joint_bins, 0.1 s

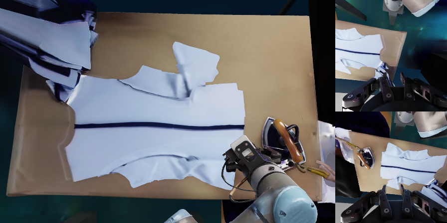R joints 43 -126 114 -92 -70 -52, 364 -362 395, 42 6 -90, -15 99 0, 47. L joints 63 -127 114 -98 -77 -31, 364 336 401, 42 5 -91, -11 99 0, 47. Camera 322 -143 1250, 17 -1 -99, 0 -100 2

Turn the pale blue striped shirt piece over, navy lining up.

127 130 135 128 123 103 102 119 132 134 131 126 94 102
